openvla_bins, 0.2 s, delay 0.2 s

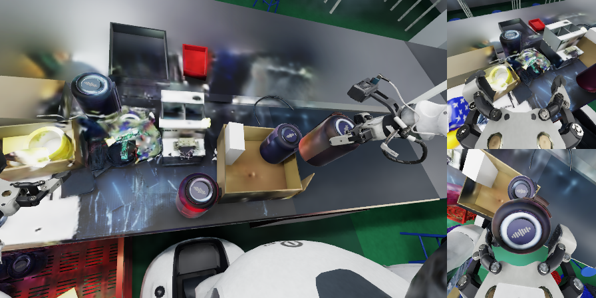R 331 -45 580, -47 6 88, 79 -42 45, 120. L -389 24 434, 15 -68 72, 93 34 12, 120. Camera 711, 27 -42 -87

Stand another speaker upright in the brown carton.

110 136 119 129 125 121 168 128 128 128 128 128 128 255
